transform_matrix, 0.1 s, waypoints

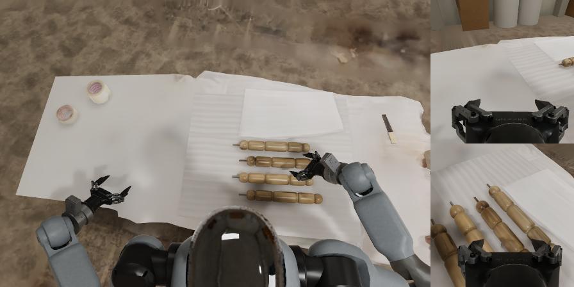R 403 -253 158, 45 44 -77, 76 -64 7, 89. L 303 449 221, 75 -34 -56, -41 -91 1, 102. Camera -1 0 1277, 40 7 -91, 3 -100 -6
right matrix: 0.464 0.763 0.450 0.403 0.624 -0.642 0.445 -0.253 0.628 0.074 -0.774 0.158; gripper: 0.089
left matrix: 0.520 -0.408 0.750 0.303 -0.221 -0.913 -0.344 0.449 0.825 0.013 -0.565 0.221; gripper: 0.102

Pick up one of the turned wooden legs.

right matrix: 0.189 0.973 0.134 0.497 0.889 -0.227 0.398 -0.205 0.418 0.044 -0.907 0.108; gripper: 0.076
